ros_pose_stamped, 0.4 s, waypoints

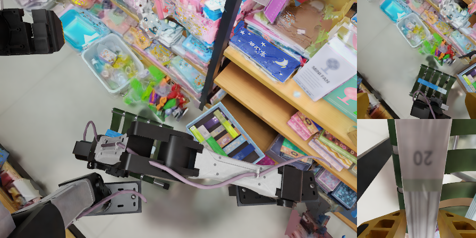R 109 196 -195, -4 -9 -99, 93 -37 -1, 28. L 275 277 326, 52 1 -85, 0 -100 -1, 93. Camera -2 27 704, 28 -2 -96, -6 -100 0
right_pose: {position: {x: 0.1093, y: 0.1962, z: -0.1948}, orientation: {x: 0.825, y: 0.563, z: -0.043, w: 0.026}}
right_gripper: {position: 0.0278}
left_pose: {position: {x: 0.2754, y: 0.2768, z: 0.3260}, orientation: {x: -0.963, y: 0.000, z: -0.269, w: 0.007}}
left_gripper: {position: 0.0935}

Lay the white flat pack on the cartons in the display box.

right_pose: {position: {x: 0.1379, y: 0.0504, z: -0.1658}, orientation: {x: 0.882, y: 0.469, z: -0.040, w: 0.022}}
right_gripper: {position: 0.0232}
left_pose: {position: {x: 0.2755, y: 0.2767, z: 0.3261}, orientation: {x: -0.963, y: 0.000, z: -0.270, w: 0.007}}
left_gripper: {position: 0.0940}
